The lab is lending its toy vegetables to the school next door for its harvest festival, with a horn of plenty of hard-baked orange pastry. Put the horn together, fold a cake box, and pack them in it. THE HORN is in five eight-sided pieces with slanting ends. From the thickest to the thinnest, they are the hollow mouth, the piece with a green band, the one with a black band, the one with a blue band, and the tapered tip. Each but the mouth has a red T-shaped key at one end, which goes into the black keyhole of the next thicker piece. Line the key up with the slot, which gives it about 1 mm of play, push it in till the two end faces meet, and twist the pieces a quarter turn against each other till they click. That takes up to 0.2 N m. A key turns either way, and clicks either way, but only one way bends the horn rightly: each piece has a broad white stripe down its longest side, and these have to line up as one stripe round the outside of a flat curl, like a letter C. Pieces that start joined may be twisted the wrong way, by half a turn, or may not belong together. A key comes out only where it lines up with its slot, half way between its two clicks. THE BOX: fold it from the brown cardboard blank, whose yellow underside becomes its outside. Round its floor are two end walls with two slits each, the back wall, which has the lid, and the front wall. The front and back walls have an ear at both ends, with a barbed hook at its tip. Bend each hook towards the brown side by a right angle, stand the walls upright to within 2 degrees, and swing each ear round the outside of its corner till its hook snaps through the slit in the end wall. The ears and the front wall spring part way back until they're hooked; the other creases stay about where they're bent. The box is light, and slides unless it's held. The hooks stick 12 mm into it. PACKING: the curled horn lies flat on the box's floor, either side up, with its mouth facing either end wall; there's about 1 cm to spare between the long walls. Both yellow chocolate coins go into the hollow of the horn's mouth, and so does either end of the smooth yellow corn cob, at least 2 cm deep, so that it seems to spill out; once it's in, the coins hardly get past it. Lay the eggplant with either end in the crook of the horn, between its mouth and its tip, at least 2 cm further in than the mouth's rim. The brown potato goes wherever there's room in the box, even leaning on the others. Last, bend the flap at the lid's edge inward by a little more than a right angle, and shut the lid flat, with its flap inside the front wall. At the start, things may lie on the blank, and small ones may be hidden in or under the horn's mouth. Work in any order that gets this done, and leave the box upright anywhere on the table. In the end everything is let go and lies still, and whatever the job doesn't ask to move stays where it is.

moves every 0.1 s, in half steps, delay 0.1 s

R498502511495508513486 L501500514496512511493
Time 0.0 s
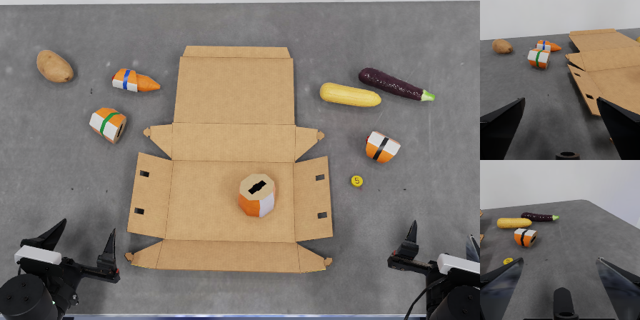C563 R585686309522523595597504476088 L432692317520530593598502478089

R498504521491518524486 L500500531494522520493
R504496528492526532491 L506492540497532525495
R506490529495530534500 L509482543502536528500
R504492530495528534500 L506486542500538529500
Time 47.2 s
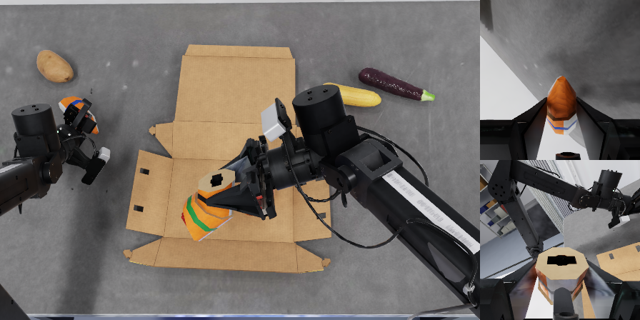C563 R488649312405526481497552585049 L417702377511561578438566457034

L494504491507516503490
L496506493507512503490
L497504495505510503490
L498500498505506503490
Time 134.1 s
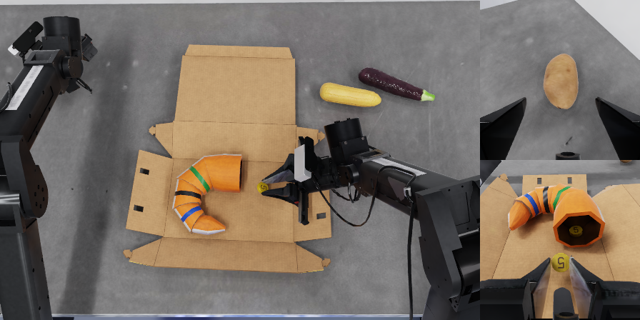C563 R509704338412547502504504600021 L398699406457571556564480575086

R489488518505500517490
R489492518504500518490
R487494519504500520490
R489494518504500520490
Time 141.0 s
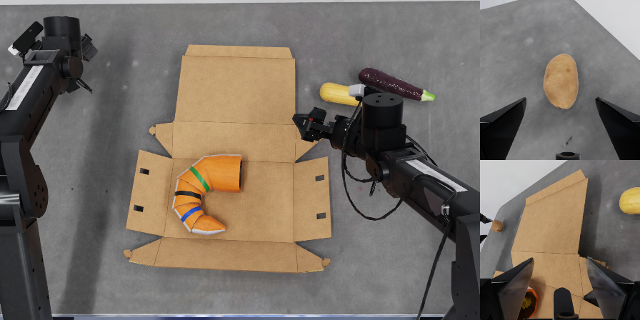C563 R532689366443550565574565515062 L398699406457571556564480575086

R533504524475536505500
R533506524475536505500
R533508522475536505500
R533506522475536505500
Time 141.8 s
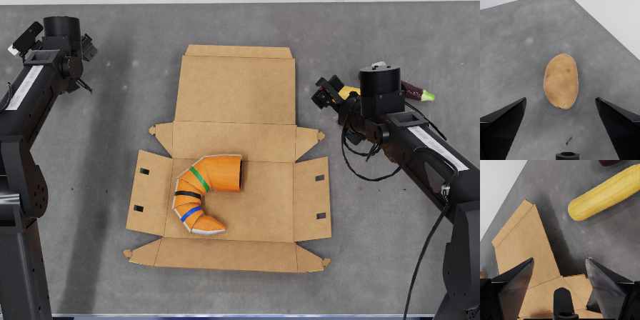C563 R542690375468569565565566463062 L398699406457571556564480575086

R535508520472536504500
R534508518472536504500
R536512517472536504500
R536510517472536504500
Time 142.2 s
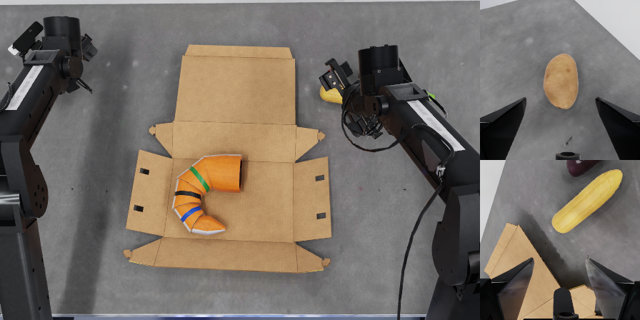C563 R548691380480579558551559437062 L398699406457571556564480575086

R536510515474536503500
R535512513472536504500
R525510505482524502500
R523510504482522502500
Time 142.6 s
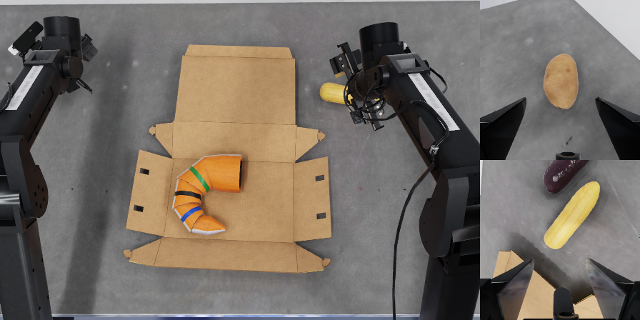C563 R553692384488587549535550420062 L398699406457571556564480575086

R522508508484522501500
R522508508484522501500
R518510500487516498500
R516508501487514498500
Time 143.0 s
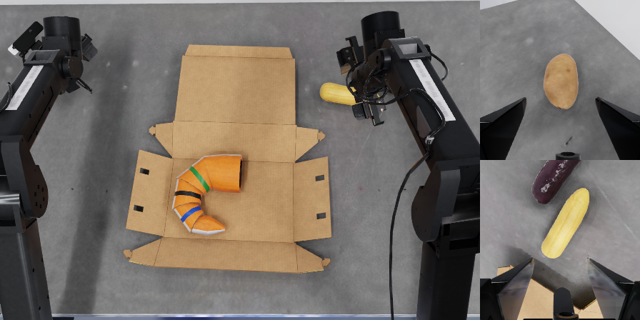C563 R556693386491590543524543413062 L398699406457571556564480575086

R517506505487514498500
R519508504485516499500
R523510502485518499500
R518510498487514498500
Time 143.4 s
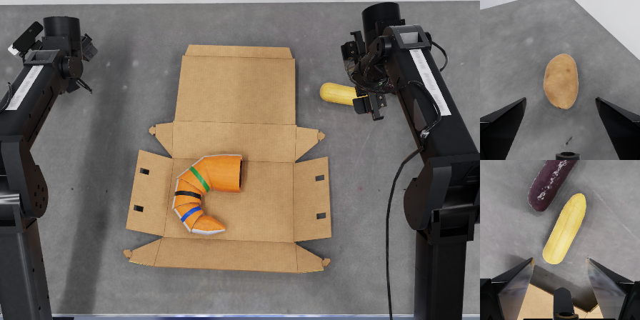C563 R558693388493592538516538409062 L398699406457571556564480575086

R511508496491508498500
R509506494495504497500
R507504496
R506504499
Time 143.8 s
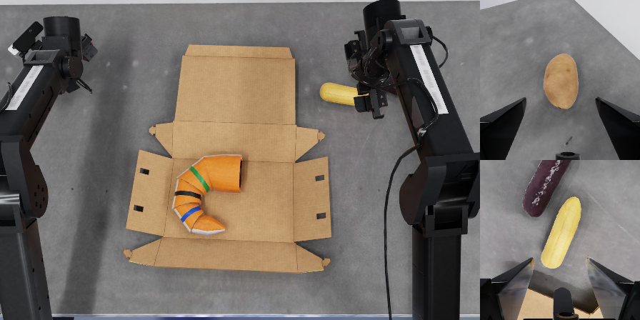C563 R558693387494594535514535407062 L398699406457571556564480575086

R506502499
R505504497
R504504497
hold
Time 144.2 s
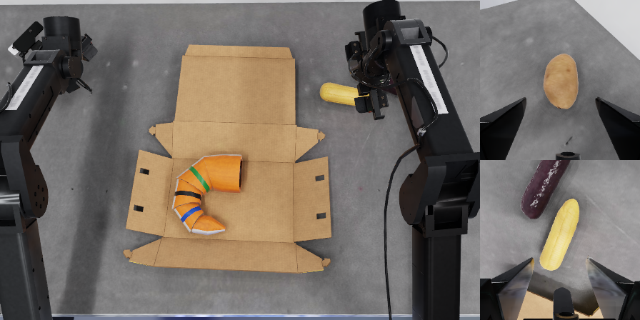C563 R559694387496594534513534407062 L398699406457571556564480575086

hold
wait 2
R501510504500510510493
R500520508500522520493
R498526513502528528495
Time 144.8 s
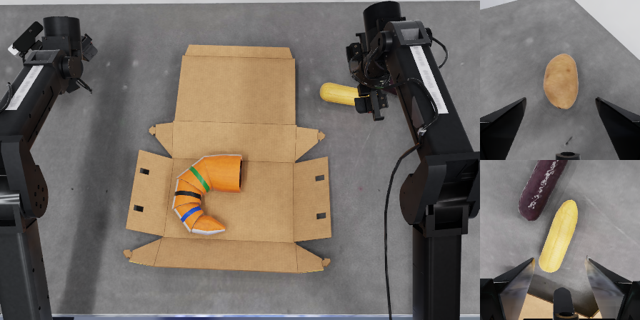C563 R560696387494594534506534406057 L398699406457571556564480575086

R495524515504528530500
R491526518505526527500
R490522520507520523500
R491510518505512515500
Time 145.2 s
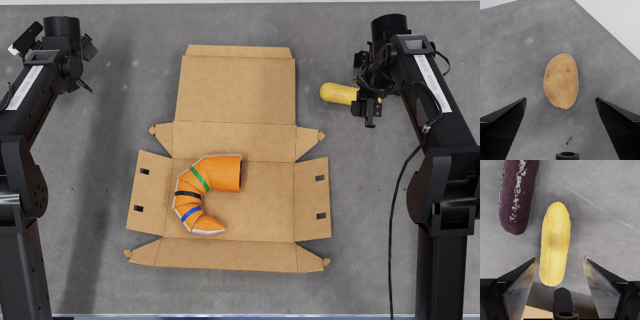C563 R560704389486592536485534407056 L398699406457571556564480575086

R491508514504506509500
R490516512503504505500
R489522508
R491522508
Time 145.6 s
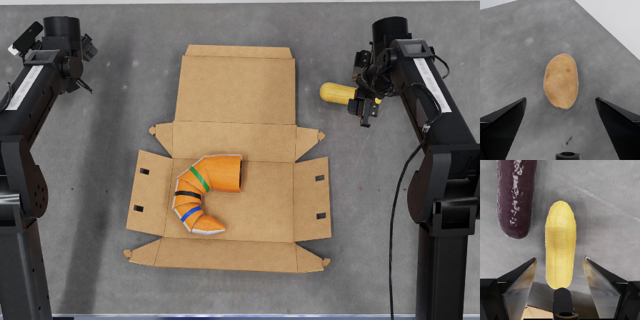C563 R560706391485591538481535408056 L398699406457571556564480575086

R491518508
R491516508499500504500
R491514508
R491512504
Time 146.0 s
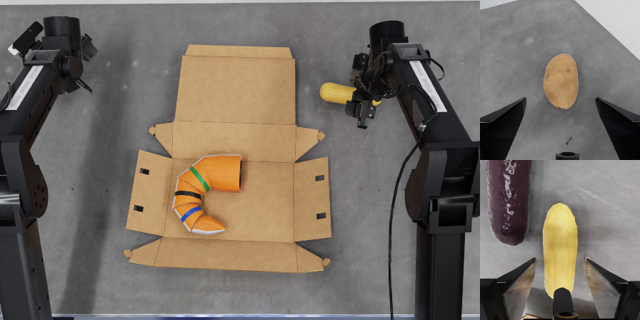C563 R559708393485591538480535409056 L398699406457571556564480575086

R492508500
R492504502
R492504502501498504460
R492504500501498504460
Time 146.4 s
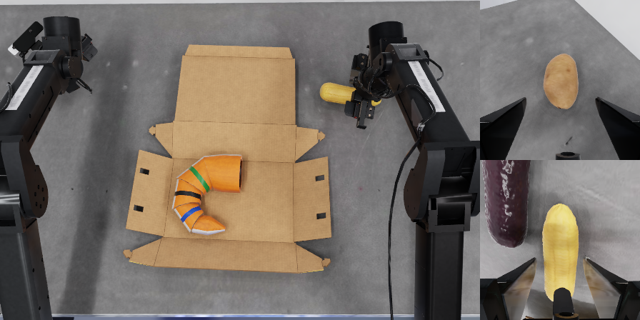C563 R559709393485591538480535408042 L398699406457571556564480575086

R492502500501498504460
R494502499500500502463
R493502497498500502464
R495502497498500502464
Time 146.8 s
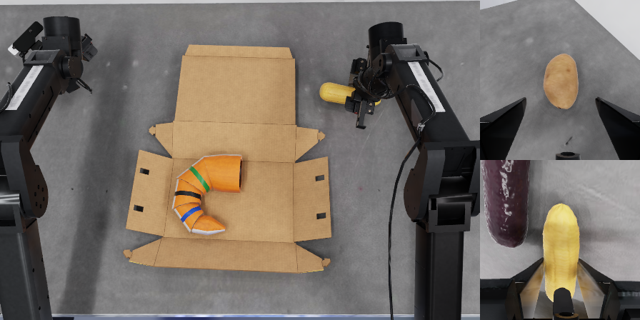C563 R559709393484591539479535409037 L398699406457571556564480575086

R495502497
R495502497
R496502499
hold
hold
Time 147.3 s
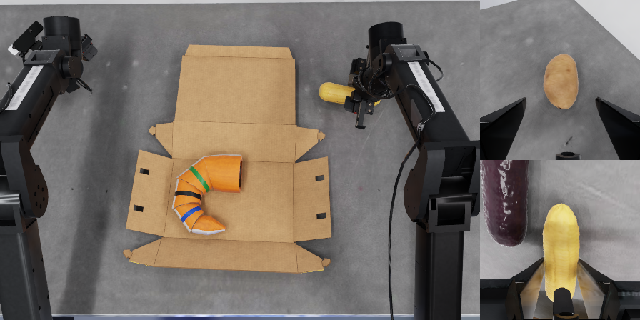C563 R558709393483591538479535409037 L398699406457571556564480575086

hold
R504502501
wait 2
R494466491
R486432480498498498490
R467420458494496499490
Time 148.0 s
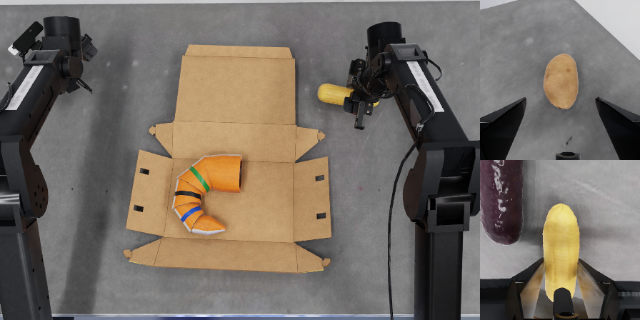C563 R557707391483592535479531407037 L398699406457571556564480575086

R454418444492496500490
R451440436490496500490
R455462436490498500490
R462468442492498500490
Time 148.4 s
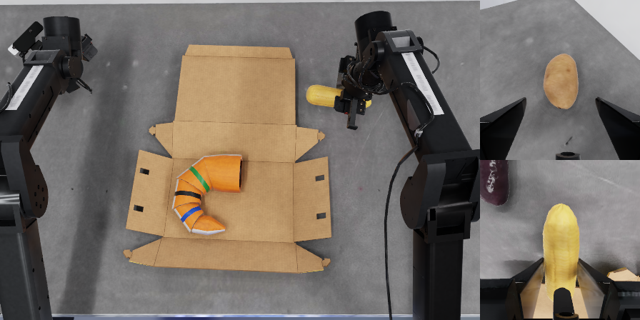C563 R547697380481594527483524405037 L398699406457571556564480575086

R463466446492498500490
R460468443492498500490
R458472441492498500490
R456478442492498500490
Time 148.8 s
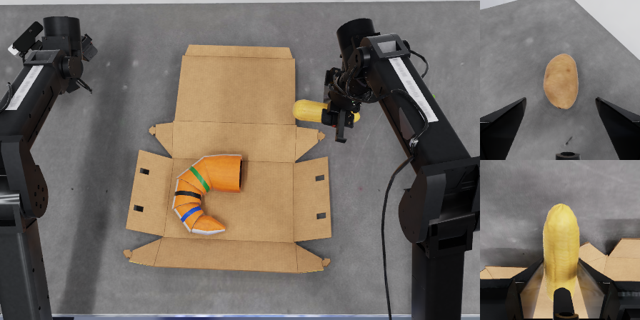C563 R539693369480596520485517403037 L398699406457571556564480575086

R458484441492498500490
R460490443492498500490
R458494443492498502490
R458494443492498502490
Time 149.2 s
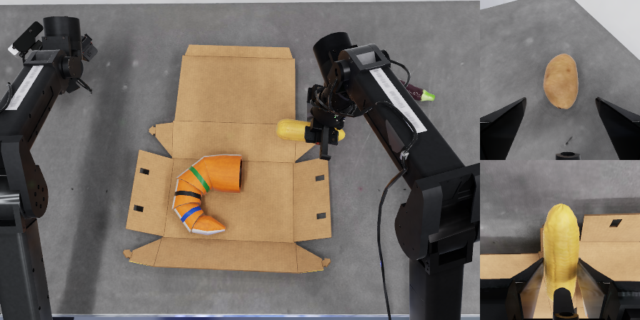C563 R531694358480597512488510401037 L398699406457571556564480575086

R459494447492498502490
R473490467
R478492474498500502490
R481492475498500502490
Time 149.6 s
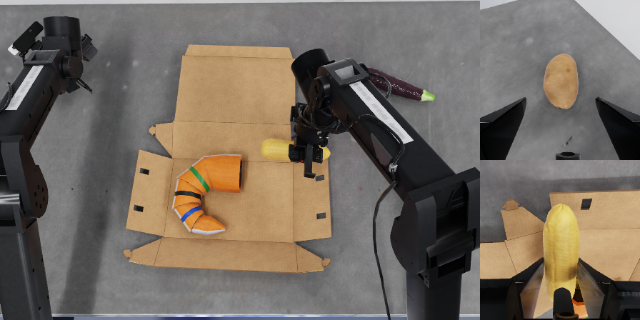C563 R525695350480598506489504401037 L398699406457571556564480575086

R481492475
R482488479500498502490
R485488485
R489488488500500502490
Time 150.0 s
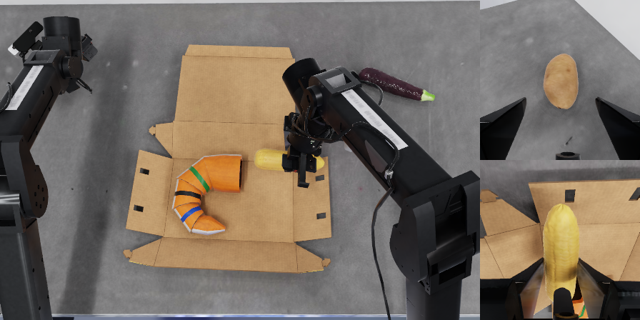C563 R521696345480598504491502400037 L398699406457571556564480575086

R490488490
R489488488500500502490
R489488486
R492488489
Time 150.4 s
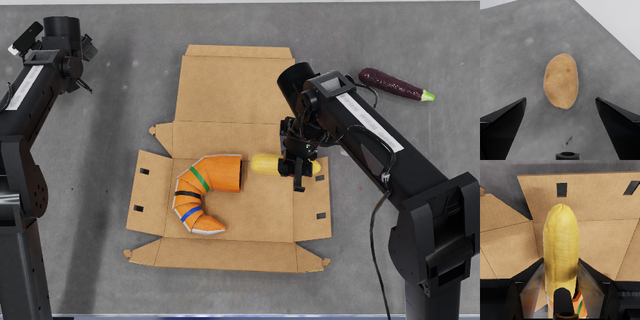C563 R519696343480598502491500400037 L398699406457571556564480575086

R495486495
R498486500
R500486502
R500486502
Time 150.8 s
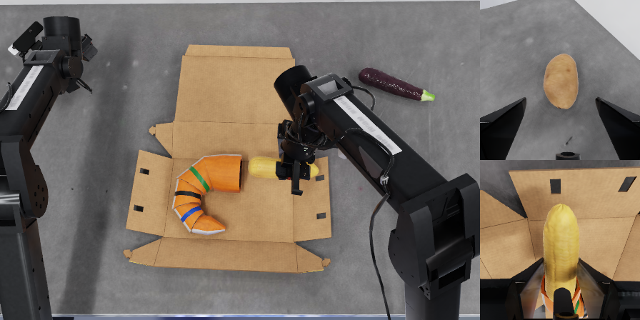C563 R519696342480598502491500400037 L398699406457571556564480575086

R500486500
R500490500
R500494500
hold
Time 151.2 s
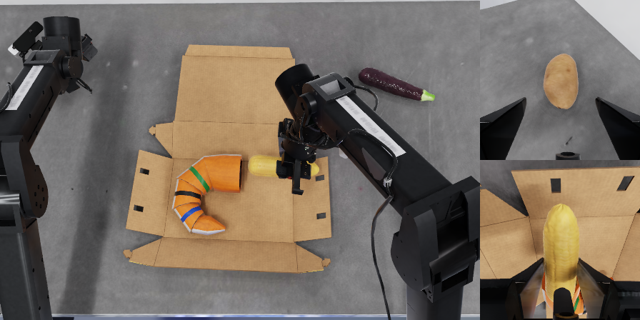C563 R519695342479598503490501400037 L398699406457571556564480575086

hold
R498520500500500498490
R496540501
R488544500
R482540504499500496490
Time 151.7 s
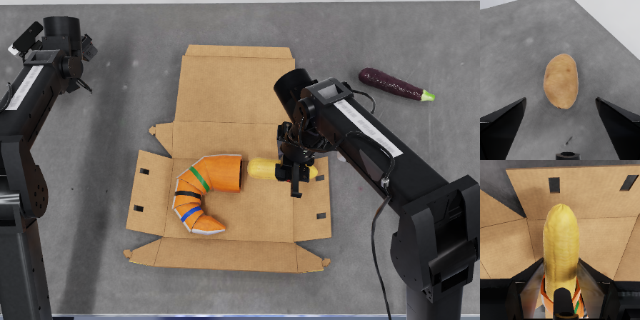C563 R518699342479598503490501400037 L398699406457571556564480575086

R474530503
R470520504
R469514506
R473512505
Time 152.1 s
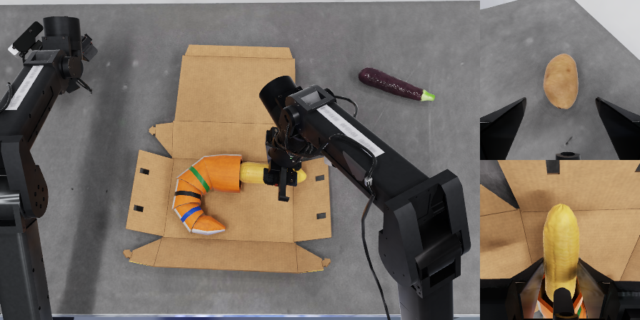C563 R512702343479598503491501400037 L398699406457571556564480575086

R482512504
R486512501498502502490
R488514500499502506490
R486514501500500508490
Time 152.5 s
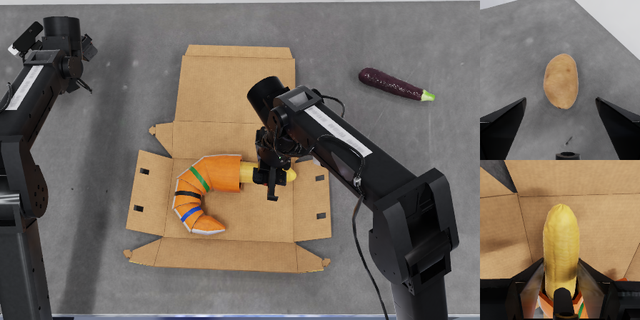C563 R508703343478597503490501400037 L398699406457571556564480575086

R490510502499500506490
R492510502501500516490
R492516500501500524490
R495512503502500522490
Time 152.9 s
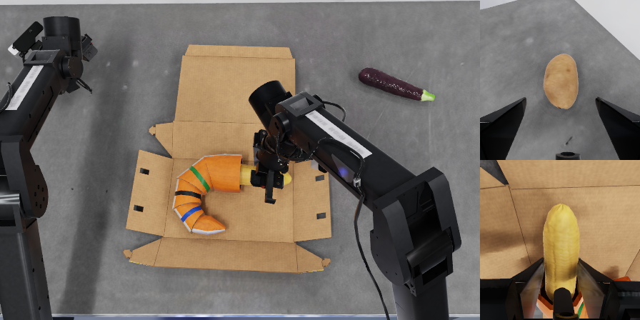C563 R507705342468595503489500401037 L398699406457571556564480575086

R497506505502500510490
R499502504
hold
hold
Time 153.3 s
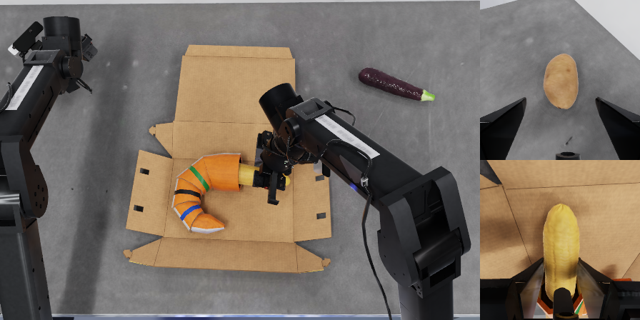C563 R507706343464593504489500401037 L398699406457571556564480575086

R500508500
R500514502
R502514502
R500500500
R500500500500500500490
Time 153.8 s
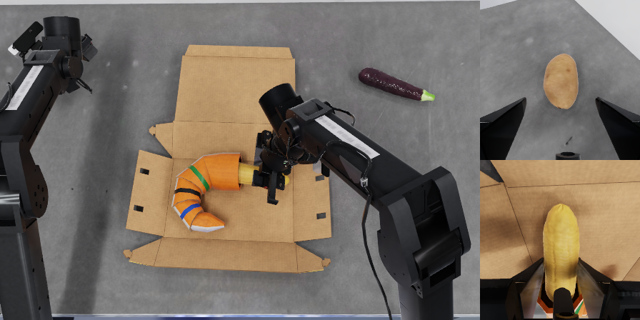C563 R506706343463593505489501401036 L398699406457571556564480575086

hold
R502504500
hold
hold
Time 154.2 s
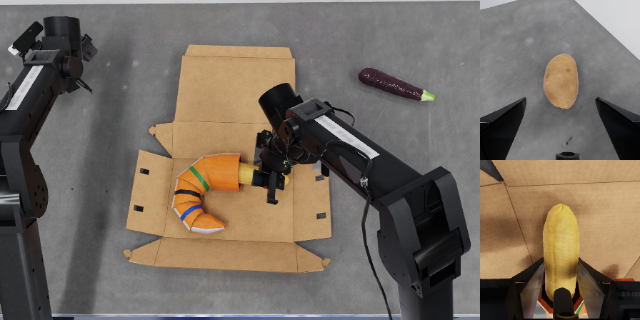C563 R506706343463593505489501401036 L398699406457571556564480575086

R500502498500500500514
R500502498500500500514
R500502500500500500512
hold
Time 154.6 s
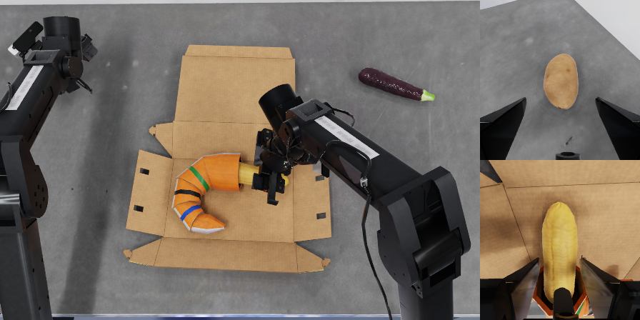C563 R506706343463593505489501401049 L398699406457571556564480575086

hold
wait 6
R504468499
R508438500
R519426504502502498500
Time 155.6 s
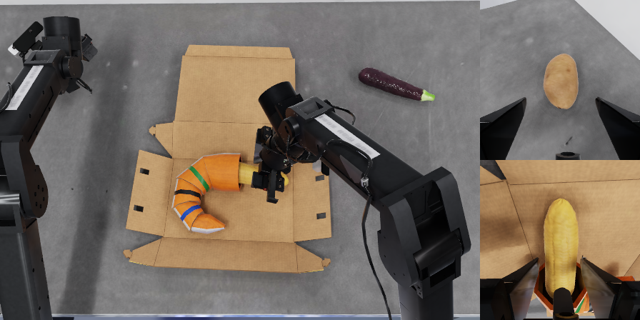C563 R506701344463593506489502401049 L398699406457571556564480575086

R532434508501504494500
R555462520502508489500
R569482527505508487500
R560492527505508487500
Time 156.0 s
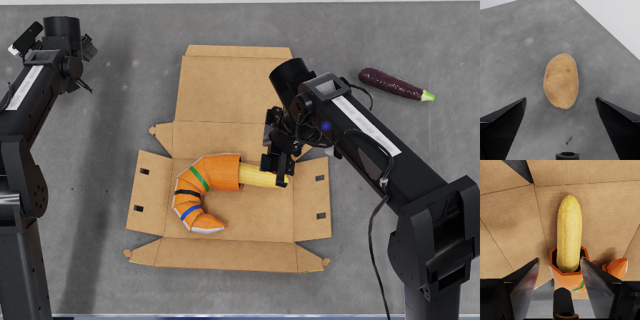C563 R512692347466594509486504401049 L398699406457571556564480575086

R559496529505508487500
R564498532507508486500
R570504535507510486500
R575506538509510484500
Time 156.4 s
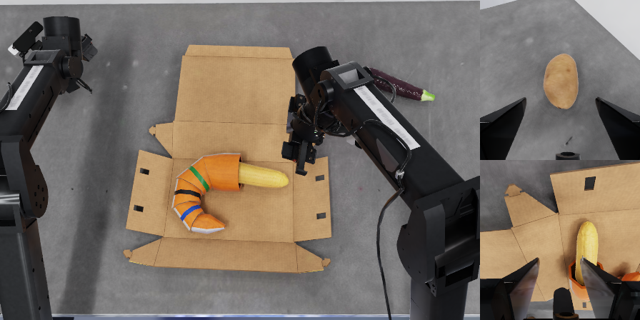C563 R523691354473595515480510403049 L398699406457571556564480575086

R571506539509510484500
R570506543509510484500
R572508543507510486500
R571510541507510486500
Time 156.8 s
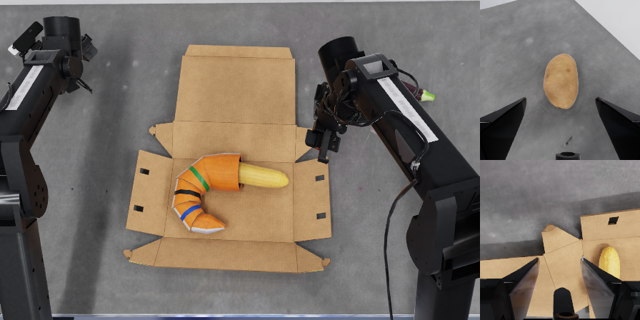C563 R538691362484596523473518405049 L398699406457571556564480575086

R571510541509510484500
R572508543509510484500
R572508543509510484500
R574508542509510484500
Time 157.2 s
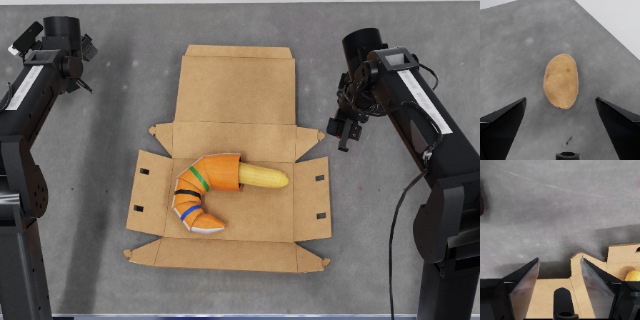C563 R549692369492596529469525408049 L398699406457571556564480575086

R571508541509510484500
R571508541507510484500
R572508543507510484500
R574510542509510484500
